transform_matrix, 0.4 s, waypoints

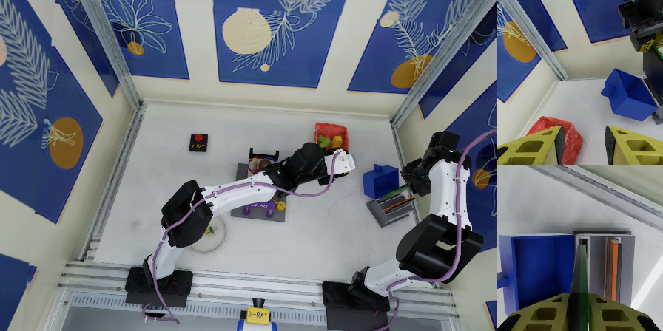R 326 -473 170, 24 -23 -94, -89 -44 -12, 10. L 336 -228 268, 48 -85 -24, -84 -36 -42, 29. Camera -119 40 946, 52 2 -85, 7 -100 2
right matrix: 0.387 -0.891 0.237 0.326 -0.869 -0.438 -0.229 -0.473 0.308 -0.117 -0.944 0.170; gripper: 0.010
left matrix: -0.268 -0.837 0.478 0.336 -0.395 -0.357 -0.846 -0.228 0.879 -0.415 -0.235 0.268; gripper: 0.029

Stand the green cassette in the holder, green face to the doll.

right matrix: 0.306 -0.880 0.363 0.351 -0.884 -0.404 -0.235 -0.416 0.354 -0.249 -0.902 0.263; gripper: 0.000
left matrix: -0.264 -0.838 0.478 0.336 -0.394 -0.358 -0.846 -0.228 0.880 -0.412 -0.236 0.268; gripper: 0.028
